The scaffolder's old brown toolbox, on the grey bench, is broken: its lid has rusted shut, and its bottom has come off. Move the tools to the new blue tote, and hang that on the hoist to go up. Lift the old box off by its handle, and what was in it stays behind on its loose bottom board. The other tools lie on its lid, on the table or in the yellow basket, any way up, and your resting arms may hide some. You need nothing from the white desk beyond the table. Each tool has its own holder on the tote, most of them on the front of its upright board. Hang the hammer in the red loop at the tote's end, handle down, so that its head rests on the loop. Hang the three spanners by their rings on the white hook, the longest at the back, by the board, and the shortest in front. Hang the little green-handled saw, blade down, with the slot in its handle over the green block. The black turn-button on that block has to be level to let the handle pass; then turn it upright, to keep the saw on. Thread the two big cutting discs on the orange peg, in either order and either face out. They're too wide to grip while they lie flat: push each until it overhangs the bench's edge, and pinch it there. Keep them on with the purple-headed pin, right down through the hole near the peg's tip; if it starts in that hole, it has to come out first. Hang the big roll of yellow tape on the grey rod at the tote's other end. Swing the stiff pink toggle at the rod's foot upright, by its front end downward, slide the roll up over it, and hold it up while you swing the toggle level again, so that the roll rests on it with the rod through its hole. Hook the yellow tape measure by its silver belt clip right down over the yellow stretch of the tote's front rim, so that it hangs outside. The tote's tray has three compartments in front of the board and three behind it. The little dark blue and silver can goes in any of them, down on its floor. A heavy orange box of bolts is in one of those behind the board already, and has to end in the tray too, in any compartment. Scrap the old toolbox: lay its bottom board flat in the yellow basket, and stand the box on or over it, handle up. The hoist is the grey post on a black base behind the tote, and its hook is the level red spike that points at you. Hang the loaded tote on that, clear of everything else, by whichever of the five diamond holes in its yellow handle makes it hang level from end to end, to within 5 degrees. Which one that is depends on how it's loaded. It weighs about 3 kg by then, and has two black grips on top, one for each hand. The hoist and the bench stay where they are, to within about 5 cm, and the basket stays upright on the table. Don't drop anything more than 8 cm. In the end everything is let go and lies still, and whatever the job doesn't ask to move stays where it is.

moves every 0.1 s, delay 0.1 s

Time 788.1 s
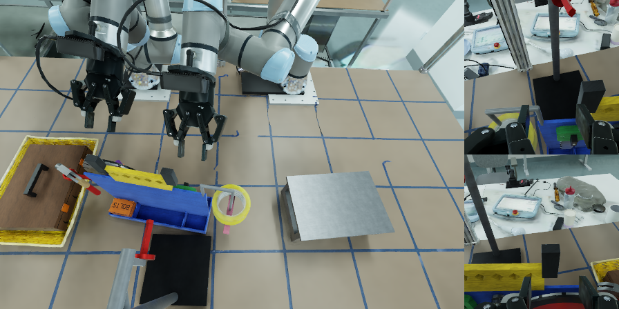C561 R431607324486558420401500517050 L483610308491564423402509518050

L472495525494499509500
L484496515497500506500
L492497508498500503500
L496498504
L499498502
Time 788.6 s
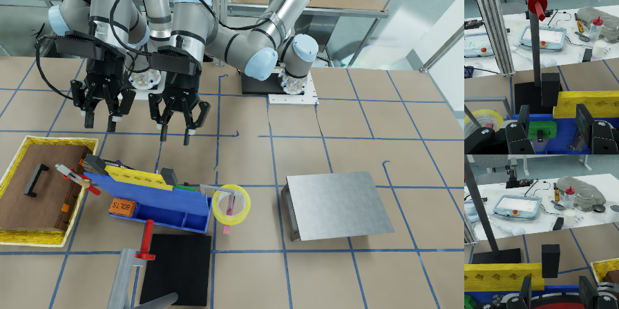C561 R431607324486558420401500517050 L474609316486558420402500517050

L500498501
hold
hold
hold
hold
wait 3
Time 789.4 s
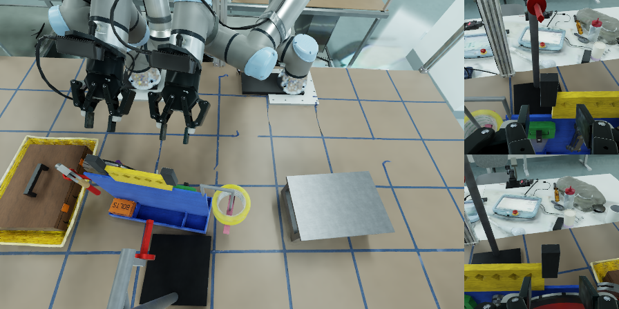C561 R431607324486558420401500517050 L474608316486557419402500517050

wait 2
R500501498 L499502498
R500503496 L499503495
R499506491 L498506490
R498509487 L498510486
R498510486 L498510485
R497511484 L497511483
R497512482 L497512481
R497512482 L497512481
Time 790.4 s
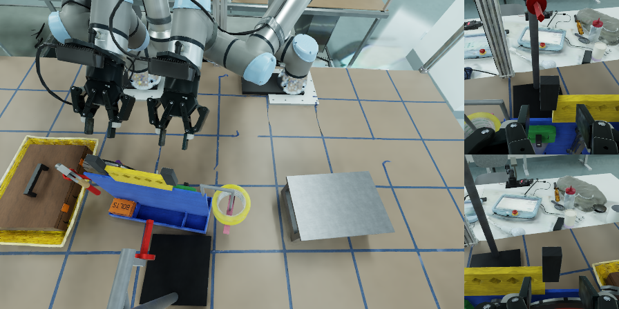C561 R431610320486558420401500517050 L473610313486557419402500517050

R497512481 L497512480
R497512482 L497512481
R497511483 L497512481
R498509487 L498509486
R498508488 L498509486
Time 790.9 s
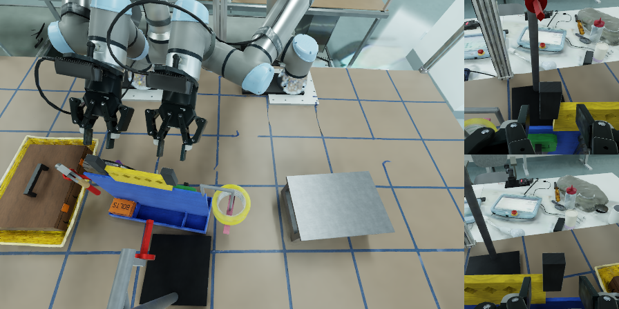C561 R430613315486558420401500517050 L472614308486557419402500517050

R498508488 L498508487
R498507488 L498508487
R498506490 L498507489
R498506490 L499506490
R498506491 L499506490
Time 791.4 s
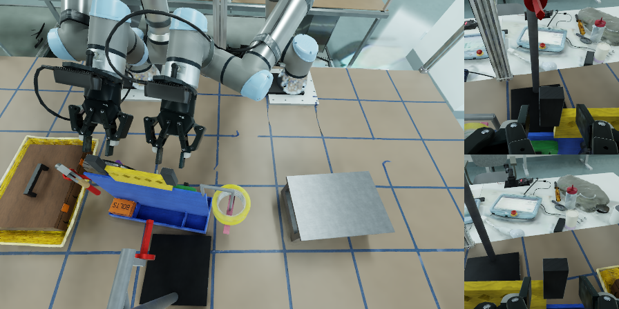C561 R429615312486558420401500517050 L471616304486557419402500517050

R498506491 L499506490
R498505492 L499505491
R498505492 L499505491
R498504493 L499505492
R499504493 L499504492
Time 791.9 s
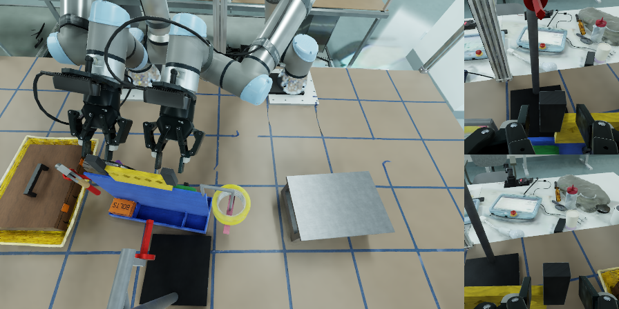C561 R429616310486558420401500517050 L471617302486557419402500517050

R499504494 L499504493
R499503494 L499504494
R499503495 L499504494
R499503495 L499504494
R499503495 L499503494
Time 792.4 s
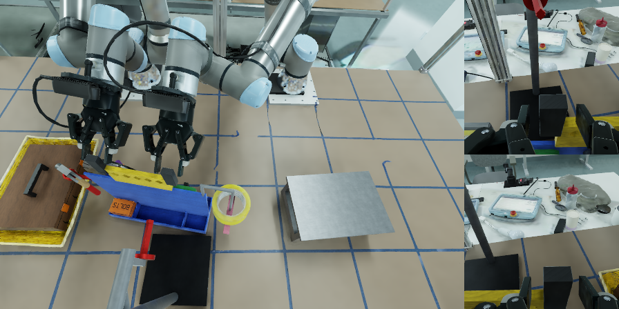C561 R429617308486558420401500517050 L471618300486557419402500517050

R498503495 L499503495
R498503495 L500503495
R498503496 L500503495
R499503496 L500503495
R499503496 L499503495
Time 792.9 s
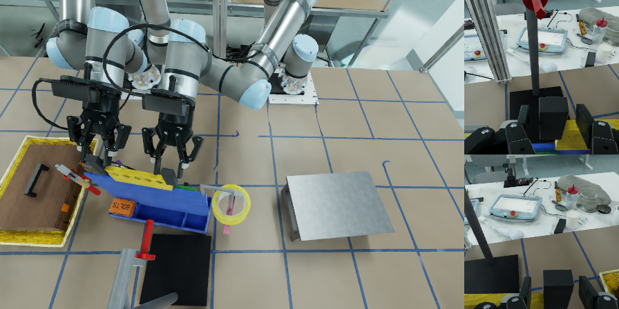C561 R429618307486558420401500517050 L470618299486557419402500517050

R499502496 L499503495
R499502496 L499503495
R499502497 L500502496
R499501498 L500502497
R499501498500500500460 L500502498500500500460
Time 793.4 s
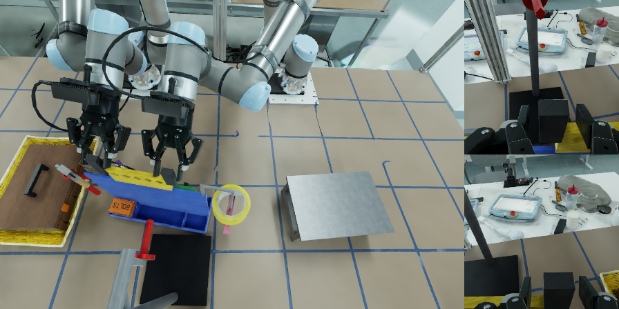C561 R428619306486558420401500517050 L470619298486557419402500517050

R499501499500500500460 L500501498500500500460
R499501499500500500460 L500501498500500500460
L500502499
R499501499500500500462 L500501499500500500465
R500501499500500500473 L499501499500500500473
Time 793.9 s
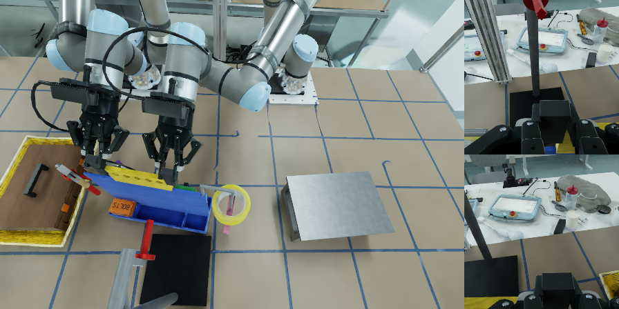C561 R428619306486558420402500517027 L470619298486557419401500517027

R500501499500500500473 L499501499500500500473
R500501499500500500473 L500501499500500500473
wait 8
R500499500 L499499499
R500496500 L500497500
R500488500 L500488500
R500480501 L500480500
R501469501 L500470501
R501459501 L500460501
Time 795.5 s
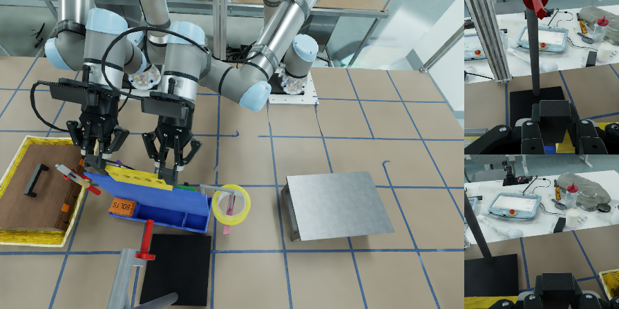C561 R428618306486559420402500517027 L470618298486558420401500517028

R500453501 L500455501
R500451501 L500453501
R500453501 L500455501
R500455501 L500458501
R500462500 L500464500
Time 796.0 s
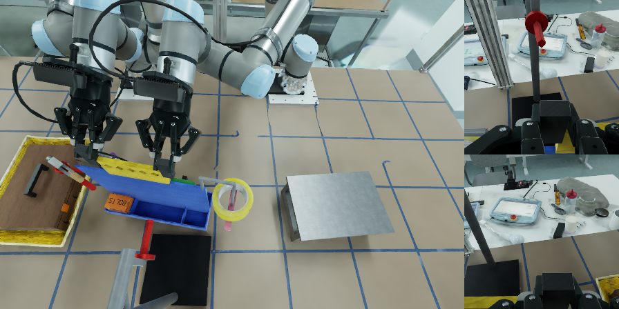C561 R428607306486559420402500517027 L470607298486558420401500517028

R500467500 L500469500
R500472500 L500475500
R500476500 L500478500
R500481500 L500484500
R500486500 L500488500
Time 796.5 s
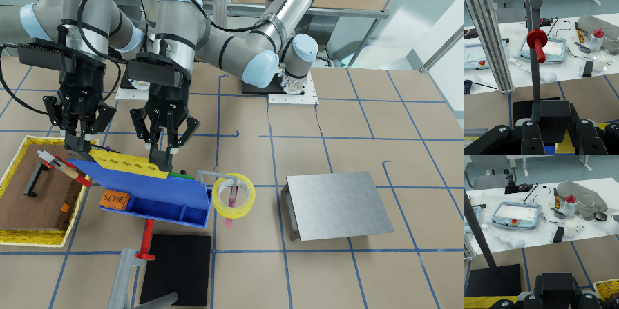C561 R428599306486559420402500517027 L471599298486558420401500517028

R500489500 L500491500
R500491500 L500493500
R500492500 L500494500
R500492500 L499495500
R500493500 L499496500
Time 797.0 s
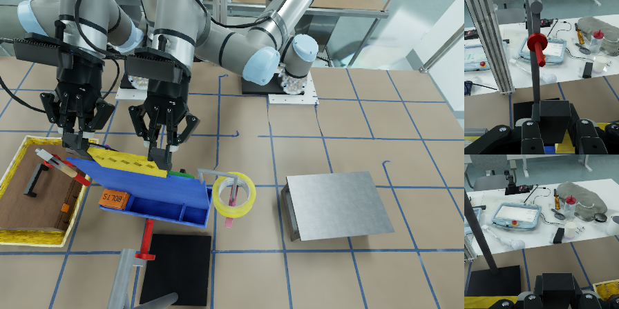C561 R428597306486559420402500517027 L471597298486558420401500517028

R500495500 L500497500
R500496500
R500497500
R500497499
R500498499
R500498499
R505498496 L505501498
R510498493499499500490 L510501495501499500490
R515498490499498500490 L515501493
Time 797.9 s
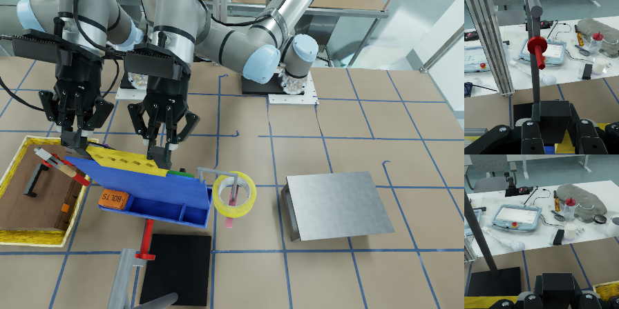C561 R429596306486558420402500517027 L471596298486557419401500517028

R518499488 L518502491501498500490
R520499486500497500490 L520502491
R521498486 L521502491500497500490
R521498485500497500490 L522502491
R519499487 L519502492
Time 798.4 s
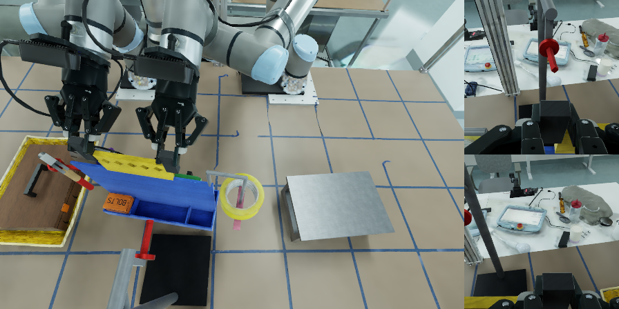C561 R434596303487558419401500515027 L476596296487557419401499515028

R519499487500497500490 L519503491500498500490
R519499487 L519503491501498500490
R520499486 L520503491
R521499486500497500490 L521503491501497500490
R521499486 L522503491
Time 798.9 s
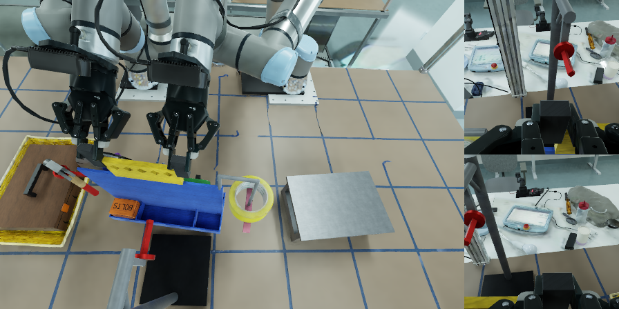C561 R439596299489558419401499513027 L482595293489557419401499513028

R521499486500497500490 L522503491
R519499487 L519503492501498500490
R519499487499498500490 L519503491501498500490
R519499487499498500490 L519502491500497500490
R520499487499498501490 L520503491
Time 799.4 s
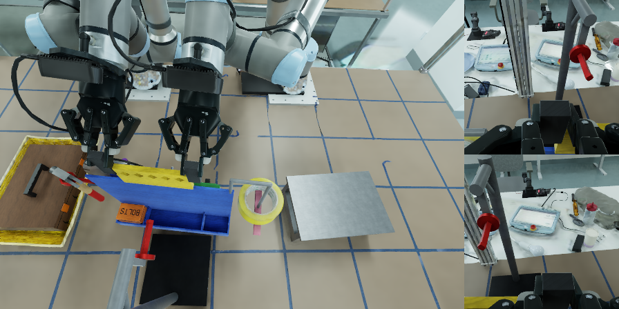C561 R445595295491558419401499510027 L488595290491557419401499510028

R521498486500497500490 L521502491
R521498486 L522502490500497500490
R521498486500497500490 L522502490
R519499488 L519503492
R518499487 L519503491501498500490
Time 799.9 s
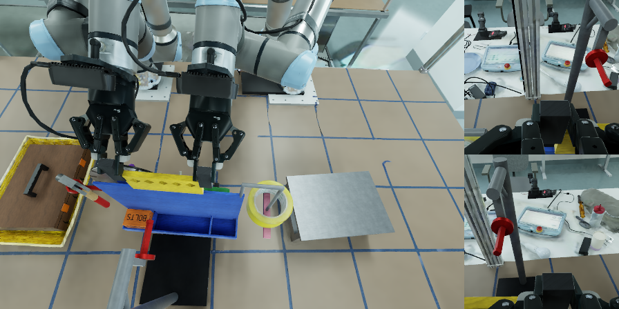C561 R451595291493558419400499508027 L494595288493557418400499507028

R518499486500498500490 L518503490
R518499485500498501490 L519503489501498500490
R518499484500498500490 L518503489
R517499484500498500490 L518502489501498500490
R516498485499498500490 L516502489
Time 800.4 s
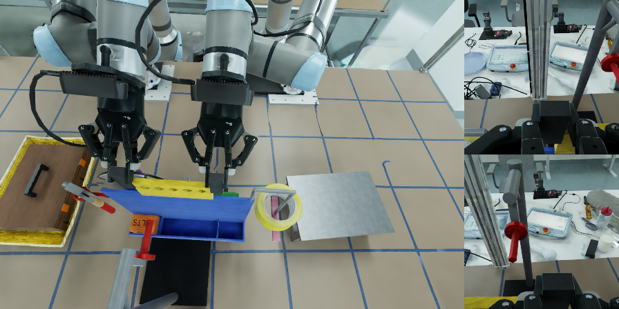C561 R457595287495558419400499505027 L499595285495557418400498505028

R514499486 L515503490501498500490
R511499486 L511503489
R507500486 L508504488
R504500487 L505504487
R502500487 L503504487
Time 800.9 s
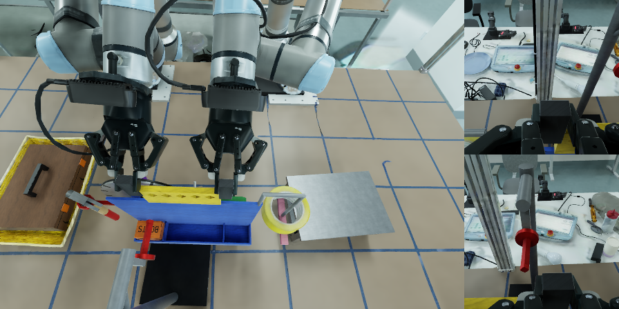C561 R461595283496558419400499504027 L503595282496558418400498504028

R501500488500499500490 L502504488
R501500489 L501504489
R501500490 L501504489
R501500490 L501504490
R501500491 L501504491
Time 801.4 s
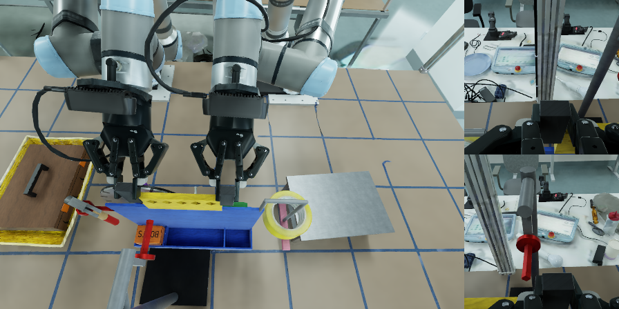C561 R461595280497558419400499503027 L504595279496558418400498503028

R501500492 L501504492
R500500493 L501504493
R500500494 L501504493
R500500494 L500504494
R500500494 L500504494
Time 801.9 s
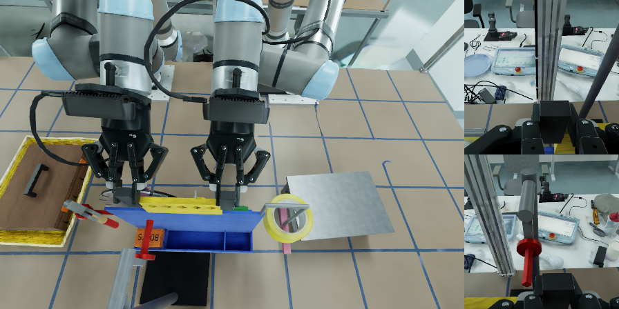C561 R461595278497558419400499503027 L504595277496558418400498503028

R500500494 L500504494
R500500494 L501504494
R500501495 L500504495
R500501495 L501505495
R500501495 L500505495
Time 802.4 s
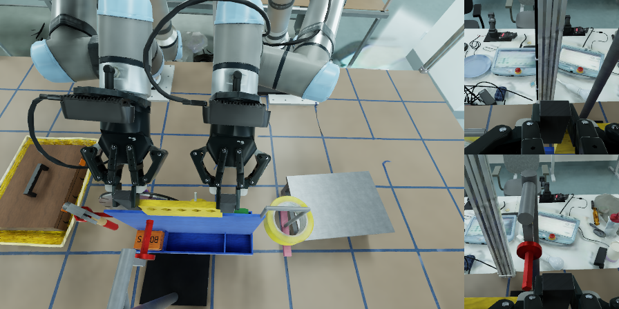C561 R461594277497558419400499503027 L504595275496558418400498503028

R500500495 L500504495
R500500494 L500504494
R500500495 L500504495
R500500496 L500504496
R500500497 L500504497
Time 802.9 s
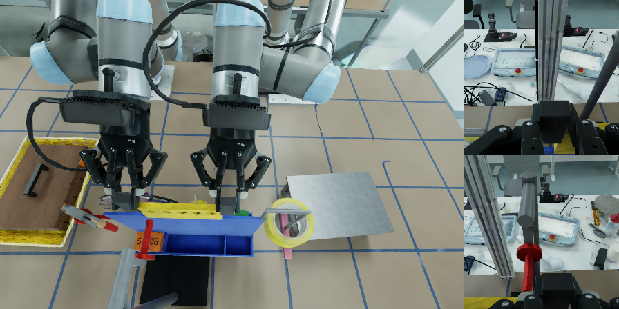C561 R462595275497558419400499503027 L504595274496558418400498503028

R500500498 L500504498
L500504498
L500504499
L500503500
L500503500
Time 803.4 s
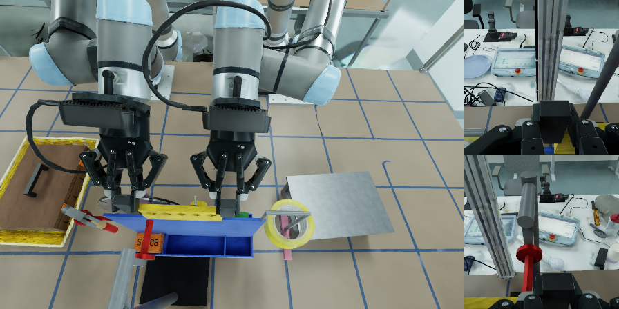C561 R462595275497558419400499503027 L504595273496558419400498503028

L500502500
L500502500
L500502500
L500502501
L500502501
R500499500 L500502500
L500502500
R500499499 L501502499
R500499498499500501490 L501503498499500500490
R500499496 L501502497
R500498496 L501502496
R500498495 L501502495
R500499495 L501502495
R500498496 L501501496
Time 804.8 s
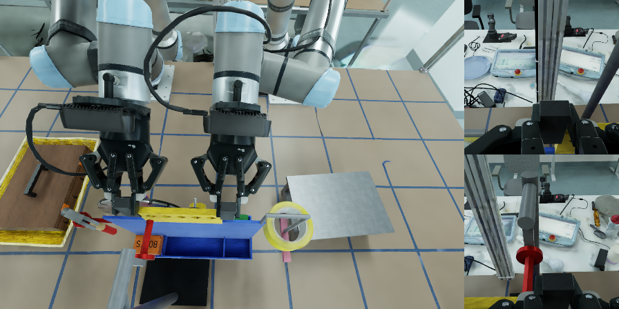C561 R462595274497558419400498503027 L504596272496557418400498504028

R500498496 L500500496
R500498496 L500500496
R500498496 L500500496
R500498497 L500501497
R499498497 L500501497
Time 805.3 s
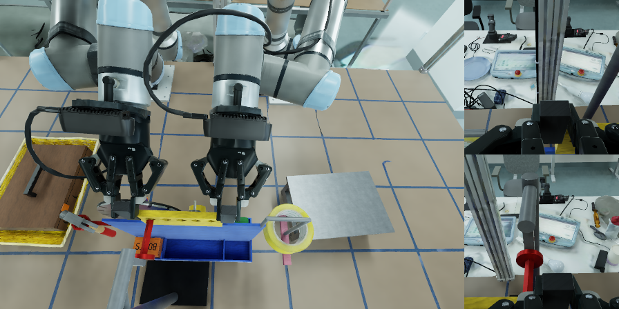C561 R462595272497558418400498503027 L504596271496557418400498503028

R499499497 L500501497
R499499497 L500501497
R499499496 L500501496
R499499496 L500501496
R499498497 L500501497
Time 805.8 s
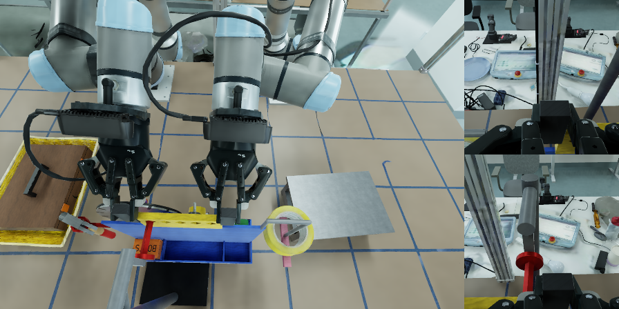C561 R462595271497558418400498503027 L504596270496557418400498503028

R499498498 L500501498
R500498499
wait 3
R499498499 L500500499
R499498498 L500500498
R499498495 L500500495
R499498492 L500500492
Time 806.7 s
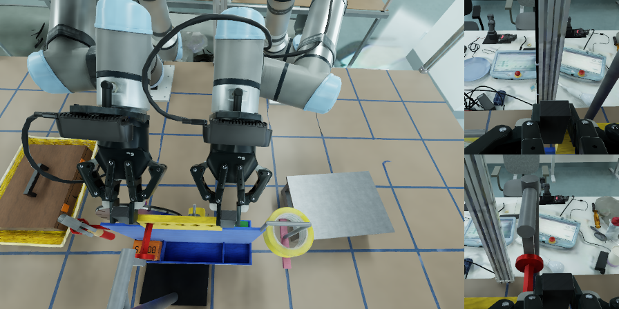C561 R462595270497558418400498503027 L504596269496557418400498503028

R499498489 L500500489
R499498488 L500500487
R499498490 L499500490
R499498490 L499500490
R499499490 L500500490
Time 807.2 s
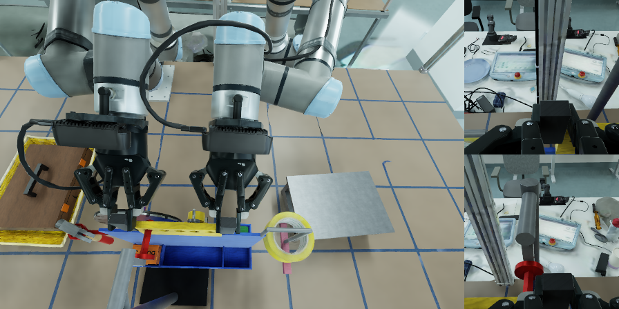C561 R462595267497558418400498503027 L504596266496557418400498503028

R499499491 L500500491
R499499491 L500500491
R499498491 L500500491
R499498492 L500499491
R499498493 L499499492
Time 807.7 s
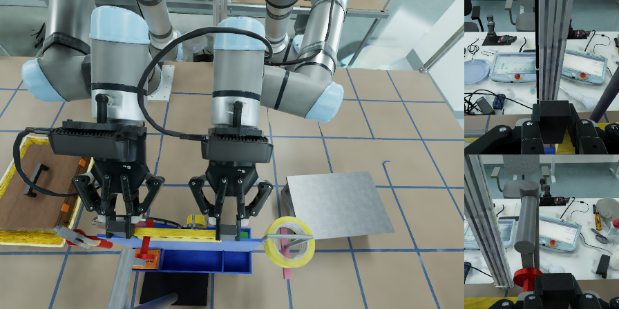C561 R462595264497558418400498503027 L504596263496557418400498503028

R499498493 L499499493
R499499494 L500500494
R500499494 L500500494
R500499495 L500500495
R499499496 L500500496
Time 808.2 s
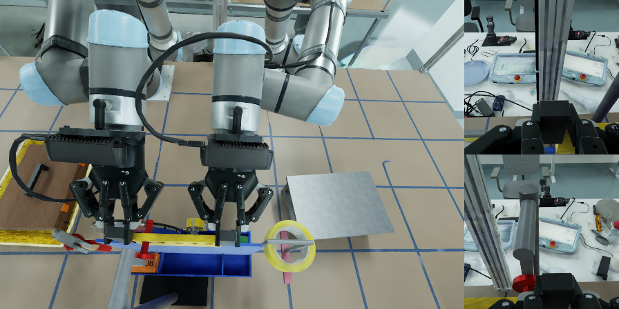C561 R462595262497558418400498503027 L504596261496557418400498503028

R499499497 L500501497
R499499498 L500502498500500501490
R499500499499500501490 L500502498
L500502499
R499499500 L500502499
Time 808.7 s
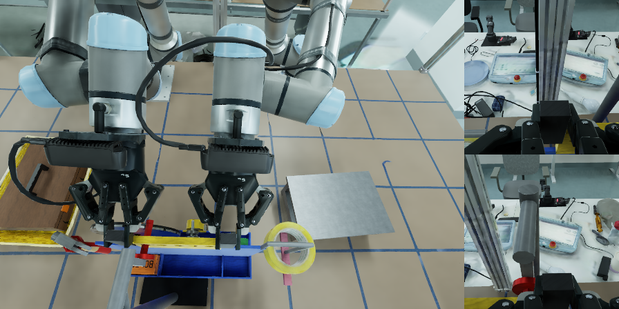C561 R462596261497558418400498503027 L504597260496557418400498503028

R500500500 L500502499500500502490
R500501500500501501490 L500503499
L500504499
L501504499
R500501500500500501490 L501503500
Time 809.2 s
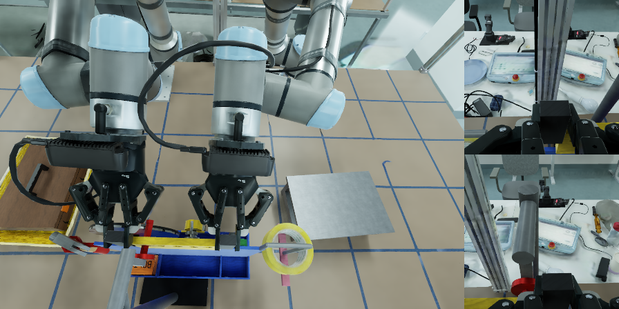C561 R461596261496557418400497503027 L504598259495558418400497504028

L501503500499499502490
R500500500 L501503500
L501502500
hold
hold
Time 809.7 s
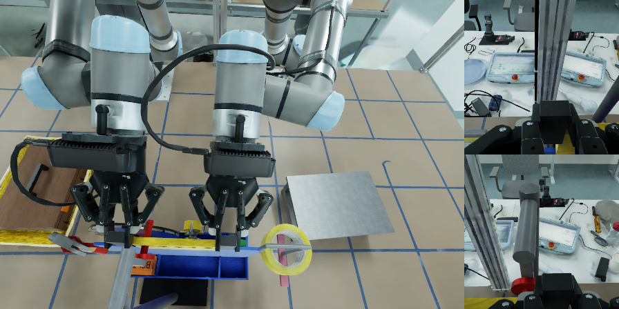C561 R462596261496558418400496503027 L504599259495557418400496503028

hold
hold
R500500500500501501523 L500500500500500500522
R500500500500501501523 L500500500500500500523
R499500501500501501523 L500499501500500500523
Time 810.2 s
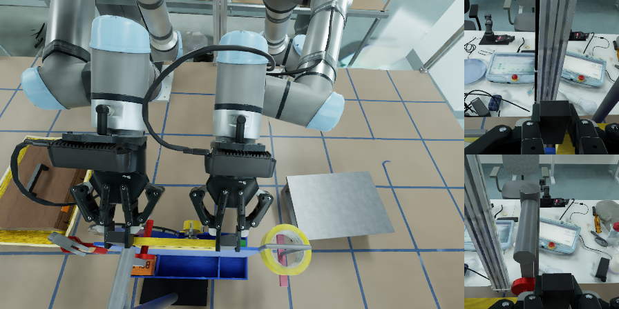C561 R462596261496558418400496503027 L504599259495557418400495503028

R499500501500500501523 L500499501500500500523
R500494510500500500518 L500491509500500500516
R501488519 L501482518
R502475533 L501468532
R503465544 L501456543
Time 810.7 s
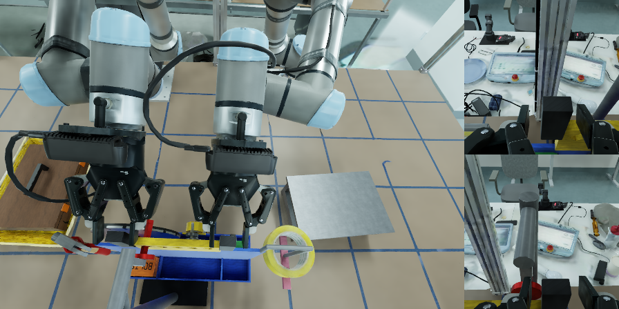C561 R461593262495556417400496503050 L505597261495557418400495503050

R504457552 L501448551
R504452557 L502443556
R503464545 L501455544
R502477532 L501469531
R501490519 L500482519
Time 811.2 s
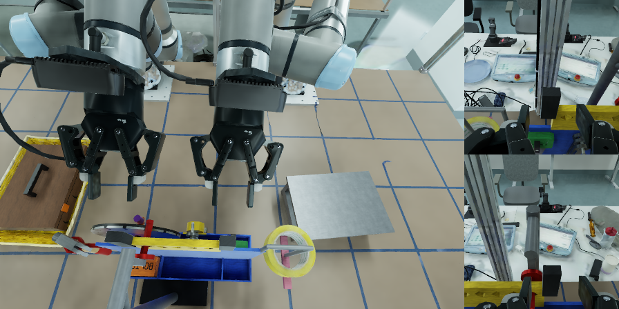C561 R463579276495556417400496503050 L505583274495557418400495503050

R501499510 L500491510
R500503505 L499495506
R500505501 L499497503
R500505499 L499498502
R500505497 L499499502
